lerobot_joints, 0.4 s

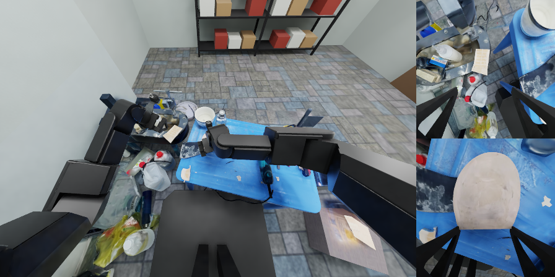R joints -46 13 90 -99 -53 -69 76, 452 -1 56, 10 3 -99, 31 -95 0, 92. L joints 17 -29 -11 94 35 -13 -83, 561 274 112, 34 -16 -93, -42 -91 0, 99. Torso joints 180. Base. Camera 218 25 568, 50 0 -87, 1 -100 0
{"right_j1.pos": -45.9, "right_j2.pos": 13.2, "right_j3.pos": 89.7, "right_j4.pos": -98.6, "right_j5.pos": -53.2, "right_j6.pos": -68.5, "right_j7.pos": 76.5, "right_grip.pos": 92, "left_j1.pos": 17.2, "left_j2.pos": -28.7, "left_j3.pos": -10.5, "left_j4.pos": 93.5, "left_j5.pos": 35.2, "left_j6.pos": -13.2, "left_j7.pos": -83.3, "left_grip.pos": 99, "t1.pos": 180.0, "forward.pos": 0.0, "left.pos": 0.0, "turn_left.pos": 0.0}

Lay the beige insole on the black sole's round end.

{"right_j1.pos": -46.4, "right_j2.pos": 11.7, "right_j3.pos": 91.6, "right_j4.pos": -97.5, "right_j5.pos": -53.9, "right_j6.pos": -63.9, "right_j7.pos": 74.6, "right_grip.pos": 87, "left_j1.pos": 17.2, "left_j2.pos": -28.7, "left_j3.pos": -10.5, "left_j4.pos": 93.5, "left_j5.pos": 35.2, "left_j6.pos": -13.2, "left_j7.pos": -83.3, "left_grip.pos": 99, "t1.pos": 180.0, "forward.pos": 0.0, "left.pos": 0.0, "turn_left.pos": 0.0}
